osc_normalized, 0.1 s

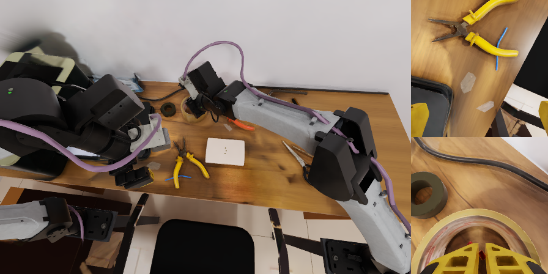R 423 109 49, 45 53 -72, 76 -65 1, 5. L 174 182 152, 10 -23 -97, -91 -42 1, 94. Camera 54 -3 552, 42 9 -90, 11 -99 -5

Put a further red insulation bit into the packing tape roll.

[0.000, 0.000, 0.000, 0.000, 0.000, 0.000, 1.00, 0.000, 0.000, 0.000, 0.000, 0.000, 0.000, -1.00]
